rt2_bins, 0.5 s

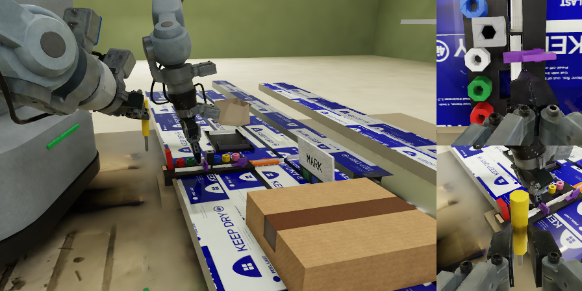R 237 -85 277, 23 84 -49, 97 -26 0, 13. L 333 83 115, 19 5 -98, 26 -97 0, 0. Camera 379 -722 448, 1 94 -34, 100 -1 0

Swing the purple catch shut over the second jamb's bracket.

0 128 128 128 128 128 128 255 169 127 135 128 128 128 255
